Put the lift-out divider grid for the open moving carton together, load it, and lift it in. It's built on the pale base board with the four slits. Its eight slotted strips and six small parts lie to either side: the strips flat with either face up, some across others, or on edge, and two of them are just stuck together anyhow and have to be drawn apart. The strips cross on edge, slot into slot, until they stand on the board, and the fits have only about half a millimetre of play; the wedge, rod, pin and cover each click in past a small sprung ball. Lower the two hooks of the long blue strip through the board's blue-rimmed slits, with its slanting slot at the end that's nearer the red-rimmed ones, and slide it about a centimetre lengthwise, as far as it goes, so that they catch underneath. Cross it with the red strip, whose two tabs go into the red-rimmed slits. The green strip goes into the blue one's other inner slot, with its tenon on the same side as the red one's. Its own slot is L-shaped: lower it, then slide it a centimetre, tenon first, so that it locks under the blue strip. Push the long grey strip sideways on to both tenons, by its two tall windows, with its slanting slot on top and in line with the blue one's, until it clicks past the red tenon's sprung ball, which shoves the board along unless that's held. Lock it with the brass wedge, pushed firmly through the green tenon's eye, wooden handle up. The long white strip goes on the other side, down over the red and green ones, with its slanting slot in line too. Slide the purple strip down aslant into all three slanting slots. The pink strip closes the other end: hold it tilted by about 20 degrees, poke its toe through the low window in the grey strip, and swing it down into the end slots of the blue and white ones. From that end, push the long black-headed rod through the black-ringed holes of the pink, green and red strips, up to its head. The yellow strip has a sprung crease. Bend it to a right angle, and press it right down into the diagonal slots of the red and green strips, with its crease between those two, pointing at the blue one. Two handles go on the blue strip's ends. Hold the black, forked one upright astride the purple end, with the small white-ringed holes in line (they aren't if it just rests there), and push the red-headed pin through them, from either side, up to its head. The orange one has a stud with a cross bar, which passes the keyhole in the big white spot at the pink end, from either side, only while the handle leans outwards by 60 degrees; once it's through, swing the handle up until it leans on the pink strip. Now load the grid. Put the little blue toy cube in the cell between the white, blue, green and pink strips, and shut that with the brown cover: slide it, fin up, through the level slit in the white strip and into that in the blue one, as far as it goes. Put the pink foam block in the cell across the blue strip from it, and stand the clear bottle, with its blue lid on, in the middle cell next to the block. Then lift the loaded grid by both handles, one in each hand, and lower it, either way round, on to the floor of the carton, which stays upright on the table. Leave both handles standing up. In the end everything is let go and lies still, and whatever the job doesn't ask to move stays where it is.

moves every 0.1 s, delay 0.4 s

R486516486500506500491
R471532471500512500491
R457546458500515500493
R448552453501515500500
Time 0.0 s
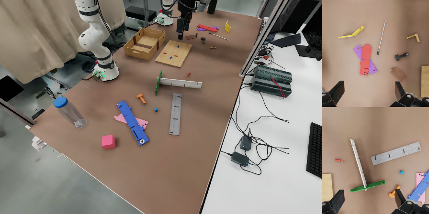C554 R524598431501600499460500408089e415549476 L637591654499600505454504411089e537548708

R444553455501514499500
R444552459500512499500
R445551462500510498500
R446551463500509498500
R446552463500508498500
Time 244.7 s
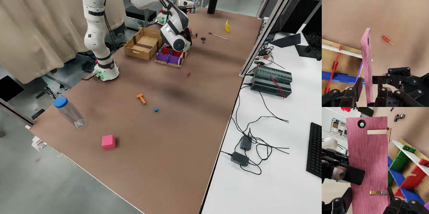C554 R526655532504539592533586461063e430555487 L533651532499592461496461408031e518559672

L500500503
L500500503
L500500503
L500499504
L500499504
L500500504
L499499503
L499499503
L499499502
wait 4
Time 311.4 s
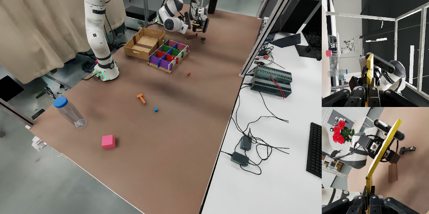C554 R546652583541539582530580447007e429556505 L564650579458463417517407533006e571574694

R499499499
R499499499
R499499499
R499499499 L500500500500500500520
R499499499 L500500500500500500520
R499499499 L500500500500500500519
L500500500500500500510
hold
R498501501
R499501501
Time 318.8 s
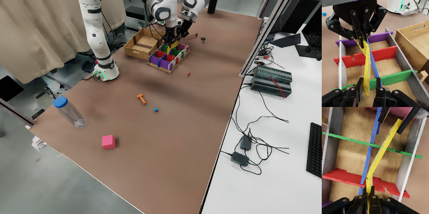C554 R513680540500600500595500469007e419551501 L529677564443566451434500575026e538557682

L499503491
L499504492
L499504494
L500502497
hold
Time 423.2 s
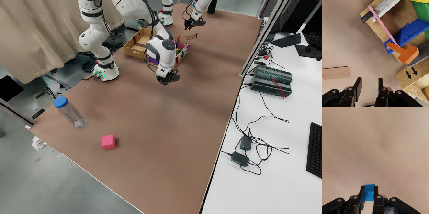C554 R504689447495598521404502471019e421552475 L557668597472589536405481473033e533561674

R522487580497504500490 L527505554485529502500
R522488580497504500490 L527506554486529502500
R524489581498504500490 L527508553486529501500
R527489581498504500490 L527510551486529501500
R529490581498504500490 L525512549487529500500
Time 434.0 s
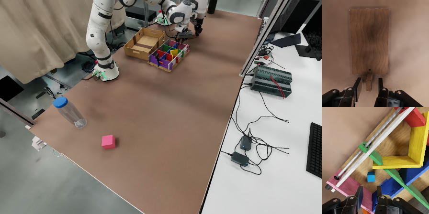C554 R538688564495598519402499480029e444569506 L593712649501600501466499594033e540553692

L500499501500500500466
L500499500500500500469
L500499500500500500479
L500499500500500500489
L500499500500500500492
L500499500500500500492
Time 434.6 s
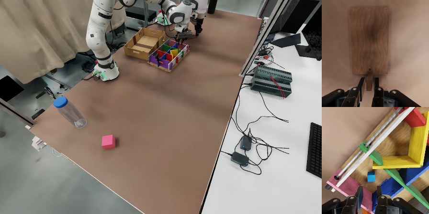C554 R538688565496598519402499480029e444569506 L593712649501600501466499594016e540553692

L500499500500500500492
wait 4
R500489500500500499511 L499488500
R500479500500500499511 L499478500
R491466495501499499509 L500462496500502500492
R481455491 L500449493501504500492
R468449484505496498500 L500437478502510500492
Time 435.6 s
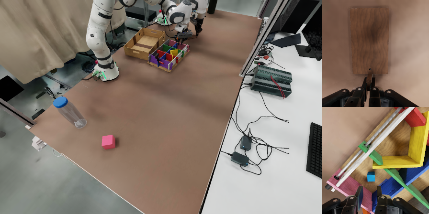C554 R538688565496598519402500479030e443568506 L593712648501600501466500594008e540553693

R457447478507493497500 L498430465502516500492
R450450470510491495500 L496434449502518500492
R448454465510490493500 L495442439502519500492
R447460463511490491500 L496455432503519500492
R448465462511489490500 L498466428504518500492
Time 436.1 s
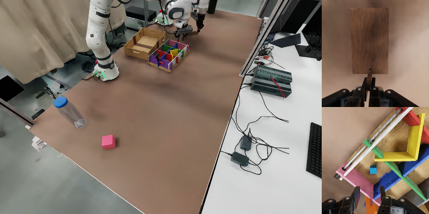C554 R537677565499597522403504477040e438563504 L594698643501600499471501596008e534549699

R453475463512489488500 L500476424505517501492
R458484464512489487500 L503484420505517500492
R467495466511489486500 L505492417505516500492
R474503469511489486500 L506497415505516500492
R485511472510490486500 L505503413505516500492
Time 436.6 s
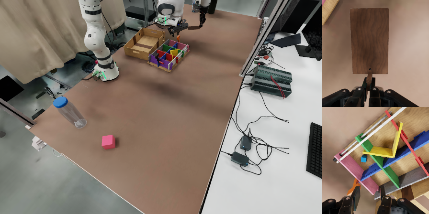C554 R523660555503591540408519465040e418550496 L592673616501600496495504600008e529548699

R493517474511490485500 L506506411505516499492
R502523478510491486500 L505511411505516499492
R510528482510491486500 L504515410505516499492
R519533487508492488500 L502524411505518498492
R526537491507493489500 L501531411504519498492
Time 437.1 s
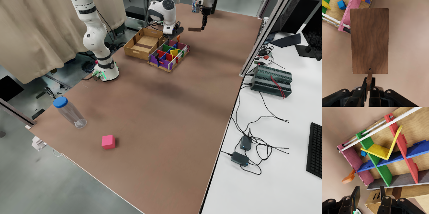C554 R516660546511583555418539458040e408546493 L590667588499600496514504599008e534555686

R530535495506495492500 L497543419504520498492
R533532498505497493500 L493553426504521498492
R530525499504498495500 L492560447503517497492
R526519500503499496500 L491562465503513497492
R519511499502499498500 L494554484503508497492
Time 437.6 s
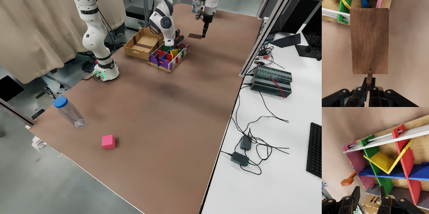C554 R520670540517573566431556455040e416548491 L586670556498600497537503593008e541572666

R513505499 L497542495502505496492
R508501499 L499532499501502496492
R505499498 L499526502501501496492
R503499498 L499520504501501496492
R502499498 L501516504502501495492
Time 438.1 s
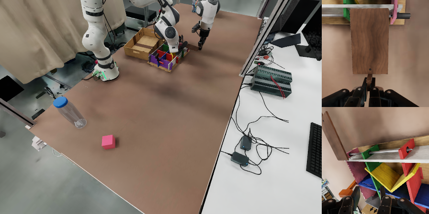C554 R527679540518570569435561455040e427554490 L580688541496600499553503585008e543593652

L502513504502501495492
L503511503502501495492
L503510503501500496492
R499500502 L503510503501500496492
R499500502 L502509503501500497492
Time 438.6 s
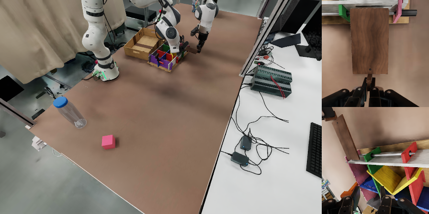C554 R529679540519570569436562455040e428554489 L579694541496600499554503584008e543595651

L500506502
L500503500
hold
hold
hold
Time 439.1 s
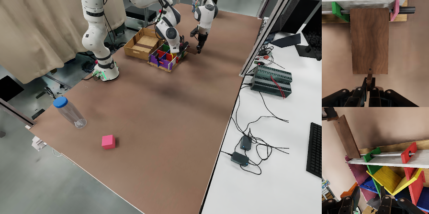C554 R529679540519570569436562455040e429554489 L579696542499600500556500583008e543595651

hold
L500500501
L499500502501500499492
L497500503
L495500504
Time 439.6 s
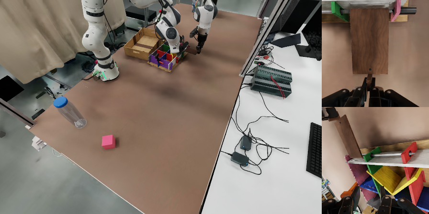C554 R529679540519569569436562455040e429554489 L579696541500600500555500584008e543595651

L496499504
L497499504
L499498504
L499497504
L499497504
L499497504
L499497504
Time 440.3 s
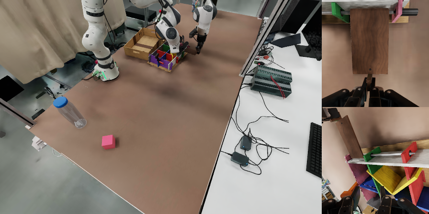C554 R529679540519569569436562455040e429554489 L578697542500600501555499584008e542595651

L500497503
L500497503
L501498502
hold
hold
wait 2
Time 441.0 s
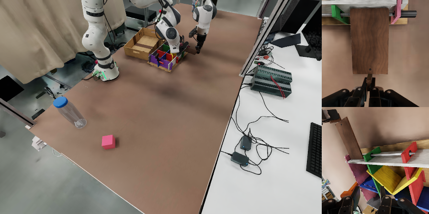C554 R529679540519569569436562455040e429554489 L577696542500600501555499584008e542594651

hold
hold
hold
L499500499
L498500500
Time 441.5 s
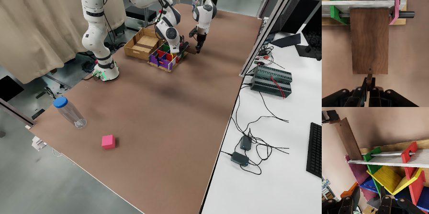C554 R529679540519569569436562455040e429554489 L578696543500600501555499584008e542593652

L497500501
L496500501
L495500502
L495499501
L496499501
L496498501
L497498502
L497498502
L497499503
L497499502
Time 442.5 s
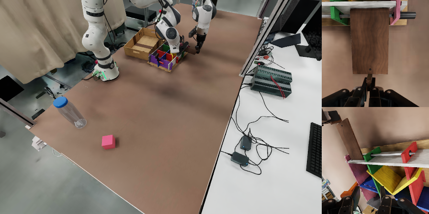C554 R529679540519569569436562455040e429554489 L577696543501600501555499584008e542593652

L497500502
L497500502
L497500502
L498500502
L498500501
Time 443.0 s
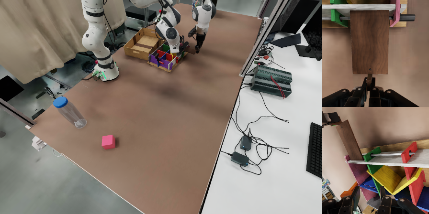C554 R529679540519569569436562455040e429554489 L576696543501600501555499584008e542592652

hold
hold
hold
L493500505
L487500509
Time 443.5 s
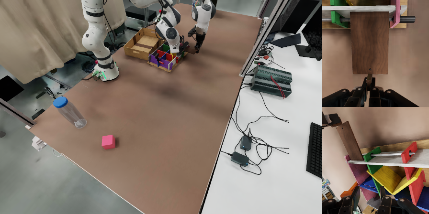C554 R529679540519569569436562455040e429554489 L576696544501600501555499584008e541591653

L482500512
L478500514
L477500515
L477499516
L477499516
L478499516
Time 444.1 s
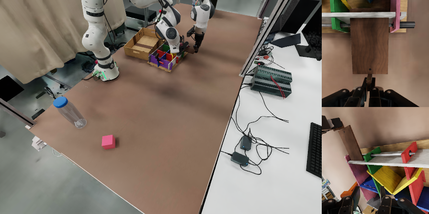C554 R529679540519569569436562455040e429554489 L573696545501600501555499584008e541588653

L479498516
L479498515
L481498514
L483498512
L486498510
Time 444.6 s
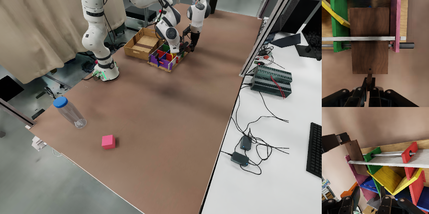C554 R529679540519569569436562455040e429554489 L565696551500600502555499584008e538582656

L489499508
L493499505
L497499502
hold
hold
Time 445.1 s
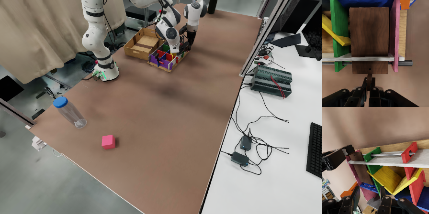C554 R529679540519569569436562455040e429554489 L558696556500600502555499584008e536576659

hold
hold
L500499500499500499492
L499499501498500497492
L499499501
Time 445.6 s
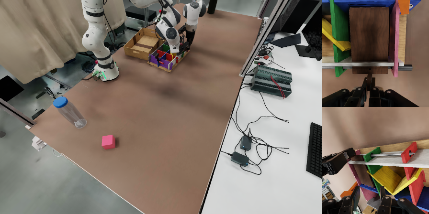C554 R529679540519569569436562455040e429554489 L557696556500600501555499584008e535575660

L498499501
hold
hold
hold
hold
hold
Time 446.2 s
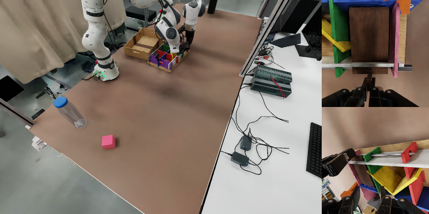C554 R529679540519569569436562455040e429554489 L556696557503600500555499584008e535574661

L499500500
L498500501
L497500502
L496500502
L495500503
L494500504
L493500505
L491500506
